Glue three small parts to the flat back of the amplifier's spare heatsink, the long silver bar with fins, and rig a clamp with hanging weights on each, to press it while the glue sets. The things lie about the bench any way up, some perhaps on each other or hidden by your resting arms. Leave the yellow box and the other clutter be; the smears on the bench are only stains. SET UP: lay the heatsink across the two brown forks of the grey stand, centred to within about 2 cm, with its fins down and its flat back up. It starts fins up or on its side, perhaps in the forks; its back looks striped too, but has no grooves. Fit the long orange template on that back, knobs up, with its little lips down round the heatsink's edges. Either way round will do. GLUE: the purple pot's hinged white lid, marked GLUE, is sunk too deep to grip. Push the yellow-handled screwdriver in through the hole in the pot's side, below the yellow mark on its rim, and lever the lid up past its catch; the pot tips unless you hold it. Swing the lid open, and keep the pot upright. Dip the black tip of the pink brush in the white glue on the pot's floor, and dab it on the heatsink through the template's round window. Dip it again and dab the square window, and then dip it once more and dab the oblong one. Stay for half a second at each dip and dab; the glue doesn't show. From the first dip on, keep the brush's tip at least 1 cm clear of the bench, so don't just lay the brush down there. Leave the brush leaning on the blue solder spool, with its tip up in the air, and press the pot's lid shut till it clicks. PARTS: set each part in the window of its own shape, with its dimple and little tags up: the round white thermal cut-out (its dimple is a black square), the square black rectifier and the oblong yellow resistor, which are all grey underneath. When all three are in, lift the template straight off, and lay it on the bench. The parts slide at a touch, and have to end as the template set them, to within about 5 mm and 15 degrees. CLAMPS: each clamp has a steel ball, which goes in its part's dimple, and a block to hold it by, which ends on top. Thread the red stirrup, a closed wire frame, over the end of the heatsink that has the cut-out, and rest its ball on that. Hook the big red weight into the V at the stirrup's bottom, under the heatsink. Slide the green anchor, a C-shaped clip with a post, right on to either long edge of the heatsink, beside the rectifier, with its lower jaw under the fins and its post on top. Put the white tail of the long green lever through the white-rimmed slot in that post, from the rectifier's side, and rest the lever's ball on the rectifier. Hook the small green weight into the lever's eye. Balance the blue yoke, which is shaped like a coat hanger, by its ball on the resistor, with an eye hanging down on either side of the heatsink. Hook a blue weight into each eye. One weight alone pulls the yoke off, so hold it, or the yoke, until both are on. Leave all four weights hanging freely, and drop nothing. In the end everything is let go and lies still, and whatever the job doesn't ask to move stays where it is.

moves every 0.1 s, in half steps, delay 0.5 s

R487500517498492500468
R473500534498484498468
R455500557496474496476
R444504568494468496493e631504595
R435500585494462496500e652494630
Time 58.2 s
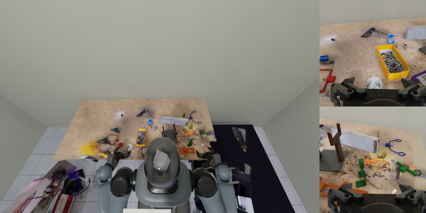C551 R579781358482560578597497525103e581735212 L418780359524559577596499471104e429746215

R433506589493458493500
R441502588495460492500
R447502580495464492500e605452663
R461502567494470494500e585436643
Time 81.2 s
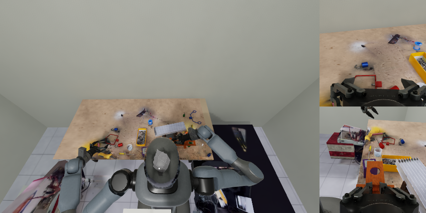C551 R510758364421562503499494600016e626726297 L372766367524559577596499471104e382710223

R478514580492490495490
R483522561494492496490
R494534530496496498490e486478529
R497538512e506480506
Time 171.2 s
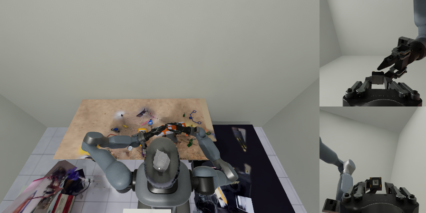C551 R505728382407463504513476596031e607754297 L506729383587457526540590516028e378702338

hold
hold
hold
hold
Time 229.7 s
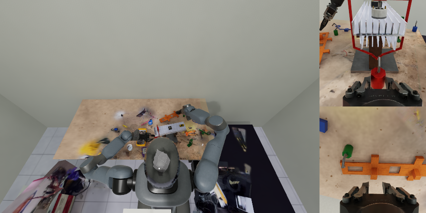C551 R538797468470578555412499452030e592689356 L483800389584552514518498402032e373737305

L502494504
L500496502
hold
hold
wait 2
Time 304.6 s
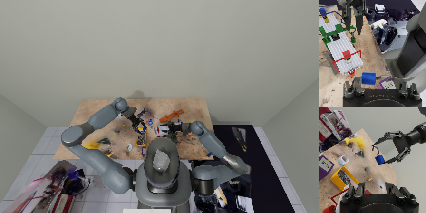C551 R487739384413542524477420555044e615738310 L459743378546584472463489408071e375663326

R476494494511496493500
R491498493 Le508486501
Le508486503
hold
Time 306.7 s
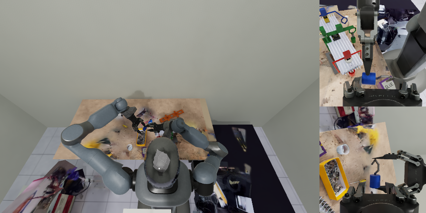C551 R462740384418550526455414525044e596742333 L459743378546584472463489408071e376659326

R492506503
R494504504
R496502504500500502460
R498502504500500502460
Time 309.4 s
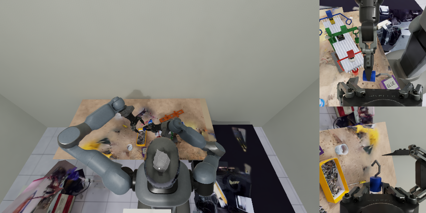C551 R458743385417550526456414526026e594743333 L455737381549585479468495406088e372660321

R614484557478508530490 L392524542500470500500
R631478567473508536490 L374526550500466500500e480528468
R625484570477510532490e535502443 L380524547500468500500
R608490559480508528490e517506457 L397520540500472500500
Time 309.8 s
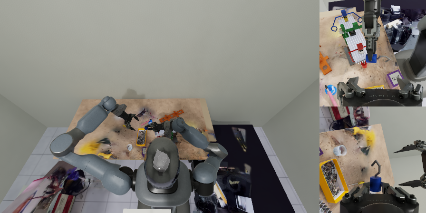C551 R465740388413544523464412530026e600743327 L443734386552585489478501402088e367664312

R589492545482506525490 L425514530500480500500
R585492545484508521490 L444514522500486500500
R583492543484506523490 L473508510500494500500
R587496543482506523490 L490504503
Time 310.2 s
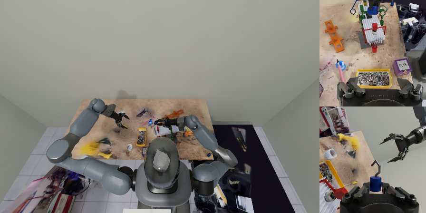C551 R487735398406526521486412545026e609743316 L421739395553585500500501400088e364669307

R606516559474512524490
R623530568468518528490e489520483
R623564572462524521490e483530481 Le506480502
R609580569458524519490 Le508478503
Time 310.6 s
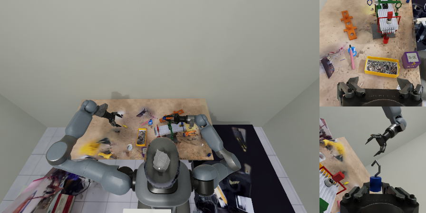C551 R503731405403511521503417555026e612743311 L410741399553585506510501401088e363671305

R595598562457524513490
R588608559459526509490
R576620548457528511490
R571626542455528512490e479530484
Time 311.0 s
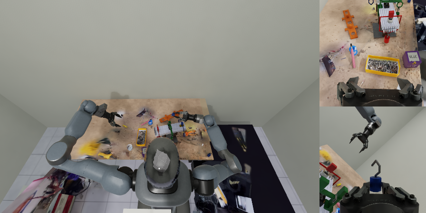C551 R525736417405499531523432570026e612744308 L410741399553584506510500400088e363670305

R554620526461524513490e475532484 Le508478503
R543602517467520515490 Le508476503
R522584502475514516490
R507574491479510516490
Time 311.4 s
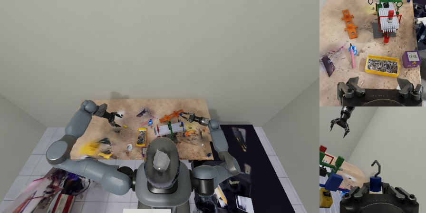C551 R542756429412503547542457580026e610748306 L410741399553585506510501400088e363668305

R484562473482504519490
R471554464488500521490
R461536467493498515490 Le508478503
R460522475495498510490 Le510476503
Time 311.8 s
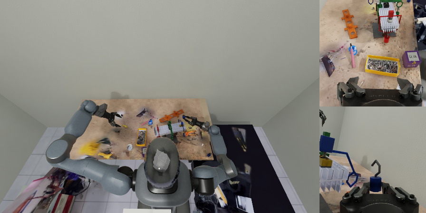C551 R550776433419507558556482581026e606753303 L410741399553585506510501400088e364666306

R477504488
R490500495
hold
hold
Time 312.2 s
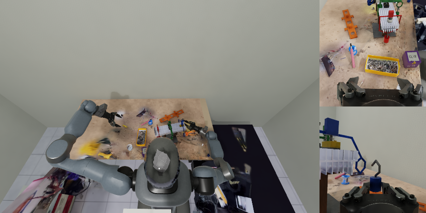C551 R544787427419502558558497581026e602757300 L410741399553584506510501400088e364665306

hold
hold
hold
hold
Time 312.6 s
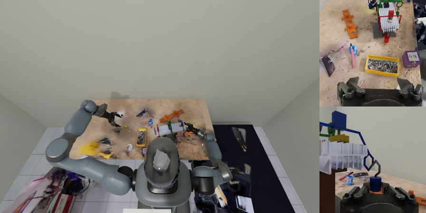C551 R541788426418501557557499582026e600759298 L410741399553585506510501400088e365663306

hold
L519506491506506500460
L539510485514512503460
L570516472524524502462
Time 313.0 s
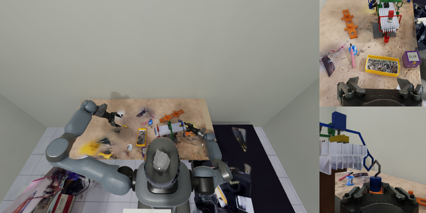C551 R541787426418501557557499582026e600759298 L410741399553585506510501400088e365663306

L593520463532530503481
L612524453538536503492
L625524448542540501500
L629526446542542501500e481570464
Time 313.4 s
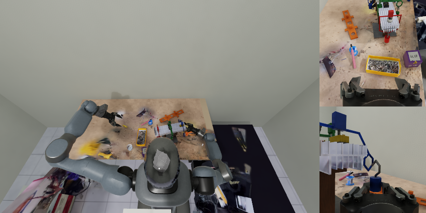C551 R541787425418501557557499582026e600759298 L412742398552585508507506400060e364665303

L627528446540540503500e486562477
L627524446542540503500
L627526444542542503500
L625526442540542503500
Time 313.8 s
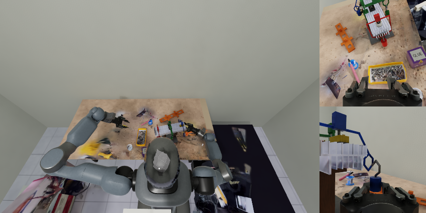C551 R541787425418501557557499582026e600759298 L431747392553583520484533407042e360673295

L623530442538540503500
L623532442540540503500e508488547
L621536441540538505500e515486569
L625536444540538503500
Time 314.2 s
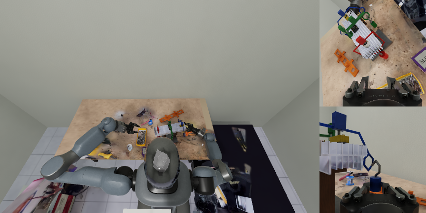C551 R541787425418501557557499582026e600759298 L455752385557576531459558430042e358681292

L625538446540540503500
L622546450540538505500
L622548454542536505500e578520653
L626552454542536505500e594550650
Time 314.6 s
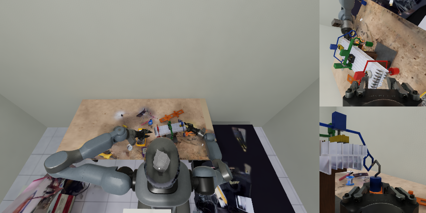C551 R541787426418501557557499582026e600759298 L478758377563568537442573464042e361678303

L626554458540534505500
L623558464542532505500
L621560469542532505500e624588602
L611560473540530505500e607600569
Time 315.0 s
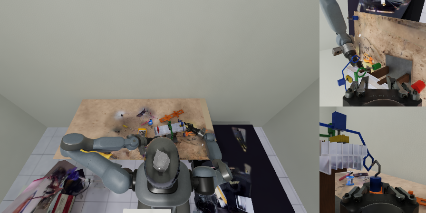C551 R541787426418501557557499582026e600759298 L503766369571558539434575506042e374675329

L604554482536524503500
L600550482536524503500
L598550482536524505500e590576523
L602556482540526507500e582590509
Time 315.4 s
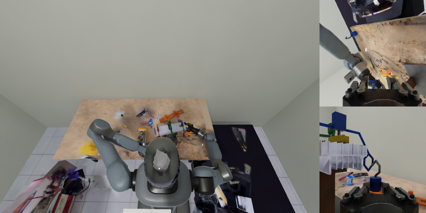C551 R541787426418501557557499582026e600759298 L529776361579549537438564545042e398686355

L612556483540526505500
L620556481544530503500
L620562483546530506500e599576488
L601558490540524505500e566582477
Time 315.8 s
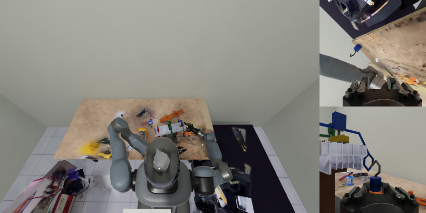C551 R541787426418501557557499582026e600759298 L550786356585541533449547572042e422701365

L585546497530518502500
L564532497524514502500
L546524500518510503500e504564472
L522514502508502501500e490546479
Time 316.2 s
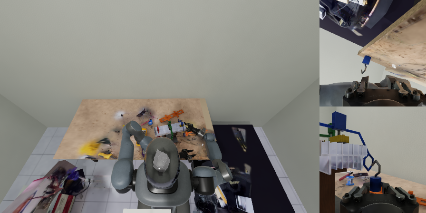C551 R541787426418501557557499582026e600759298 L575796349590535524468519593042e441715366

L507502509
L502500506
hold
hold
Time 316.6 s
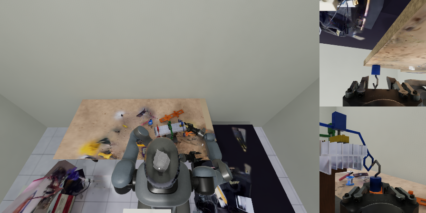C551 R541787426418501557557499582026e600759298 L589803347592533520479501598042e450726362

hold
hold
L526506506500506500500
L545512510500512500500
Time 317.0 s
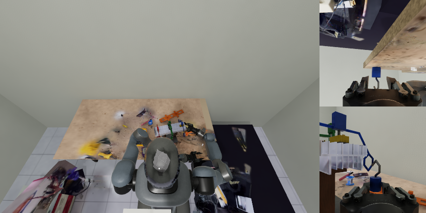C551 R541787426418501557557499582026e600759298 L589804348592533521478500598042e449731360

L535510517500506500500e492546475
L527514518500504500500e492544473
L527514510498504500500
L527512514500504502500
L521508510e498536476
L517508509e496538472
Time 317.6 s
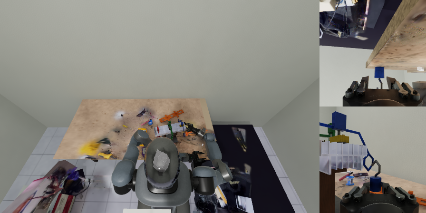C551 R541787426418501557557499582026e600759298 L596805349593532516484500599042e450735358

L514510505
L510508505
L510506505
L510504503
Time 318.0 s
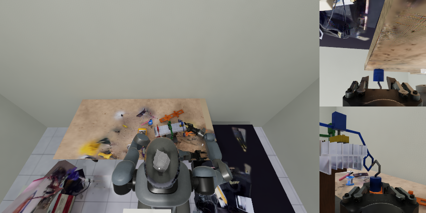C551 R541787426418501557557499582026e600759298 L601807350594533512488500599042e450742353

L510506503
L508504501
L508504503
L504502500498500500460
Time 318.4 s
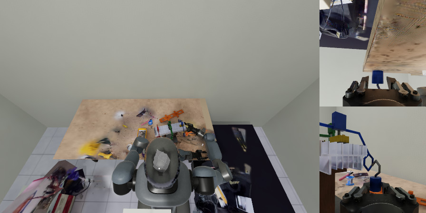C551 R541787426418501557557499582026e600759298 L604808351594533512487500599042e450748348

L500502502498500500460
L498502502500500500470
L498502502500500500473
L498502502500500500473
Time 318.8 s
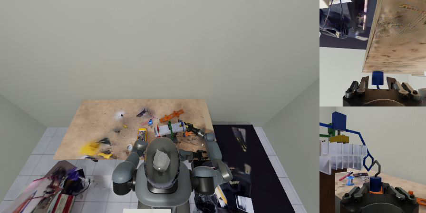C551 R541787426418501557557499582026e600759298 L606809351594533512487500599042e450752344

L498502502500500500473
hold
hold
hold
